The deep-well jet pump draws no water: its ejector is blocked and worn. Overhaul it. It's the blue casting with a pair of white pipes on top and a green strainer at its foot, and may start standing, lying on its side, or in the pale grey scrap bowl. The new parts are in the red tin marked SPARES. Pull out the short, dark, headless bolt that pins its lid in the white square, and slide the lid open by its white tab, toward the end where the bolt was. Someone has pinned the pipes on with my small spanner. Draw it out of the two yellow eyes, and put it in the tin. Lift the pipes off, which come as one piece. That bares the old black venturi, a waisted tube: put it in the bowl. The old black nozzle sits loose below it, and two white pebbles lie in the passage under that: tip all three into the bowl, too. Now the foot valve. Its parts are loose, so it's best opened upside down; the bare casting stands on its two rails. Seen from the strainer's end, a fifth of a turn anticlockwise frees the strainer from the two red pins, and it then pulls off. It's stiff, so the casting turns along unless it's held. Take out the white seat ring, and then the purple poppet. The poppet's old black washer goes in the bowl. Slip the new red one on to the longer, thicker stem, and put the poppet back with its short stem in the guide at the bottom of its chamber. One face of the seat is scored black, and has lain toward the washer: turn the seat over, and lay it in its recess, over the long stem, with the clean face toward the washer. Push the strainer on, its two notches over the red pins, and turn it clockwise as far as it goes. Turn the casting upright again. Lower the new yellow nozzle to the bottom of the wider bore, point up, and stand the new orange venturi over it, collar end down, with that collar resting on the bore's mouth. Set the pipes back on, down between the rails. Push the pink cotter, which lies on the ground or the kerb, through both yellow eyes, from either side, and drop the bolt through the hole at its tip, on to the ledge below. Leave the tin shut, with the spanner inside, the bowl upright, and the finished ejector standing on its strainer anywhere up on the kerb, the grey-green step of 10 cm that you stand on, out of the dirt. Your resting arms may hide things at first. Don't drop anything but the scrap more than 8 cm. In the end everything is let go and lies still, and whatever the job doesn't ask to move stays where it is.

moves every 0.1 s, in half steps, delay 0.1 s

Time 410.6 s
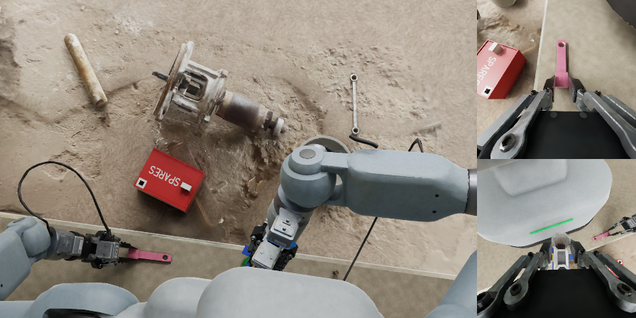C579 R517788246474582449411500545034e623704273 L442860258566575493490500401024e386722223

R500516502
R500514502
R500514500
R498516500e495496507
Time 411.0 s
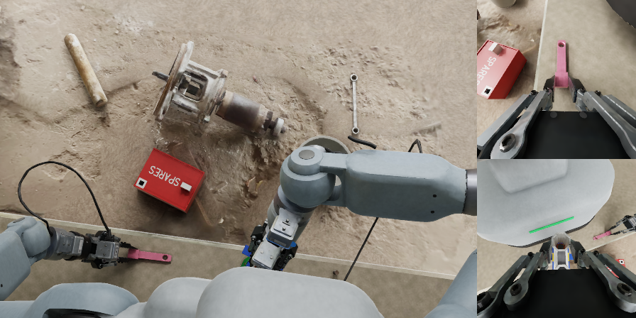C579 R517791246474582449411500545034e622705273 L442860258566575493490500401024e386722223

R500514500e495494507
R502514502
R500516502
R500514502
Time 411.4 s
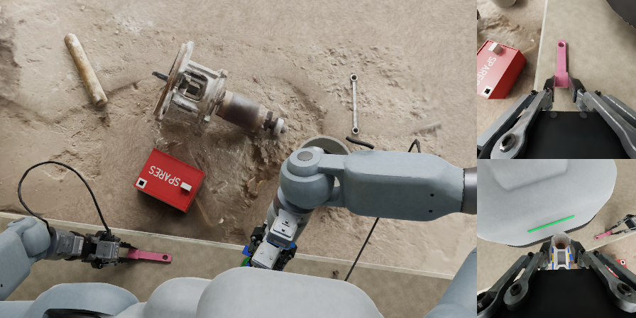C579 R517793246474582449411500545034e621705274 L442860258566575493490500401024e386722223

R500514502
R500516502502500500490
R500514500
R500514498
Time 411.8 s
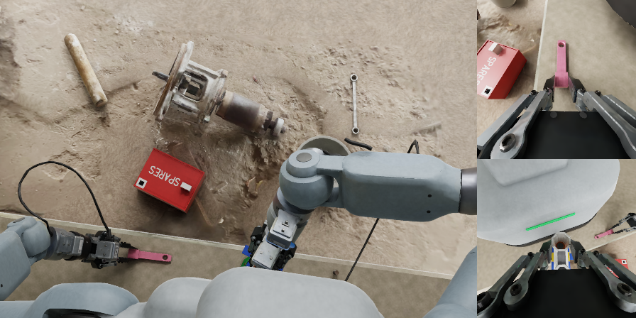C579 R517796246474582449411500545034e621706274 L442860258566575493490500401024e386722223

R498516500
R500514500
R500514502
R500516502
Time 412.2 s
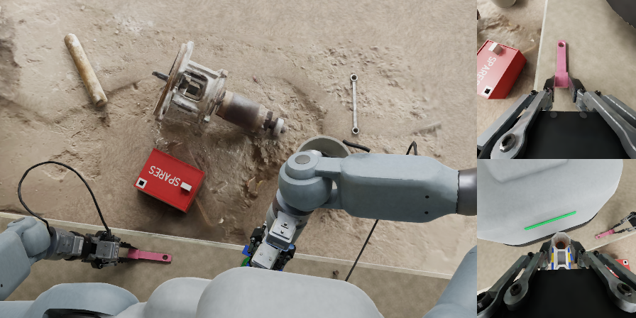C579 R517798246475582449411500545034e620707274 L442860258566575493490500401024e386722223

R500516500
R500516500
R498516500
R500514502
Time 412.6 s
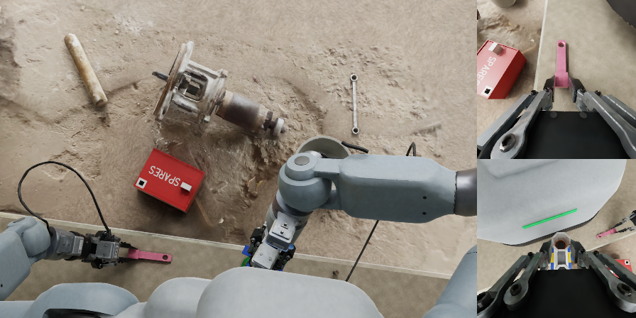C579 R517801246475582450411500545034e620708274 L442860258566575493490500401024e386722223

R500514500
R500516500
R500514500
R500512500
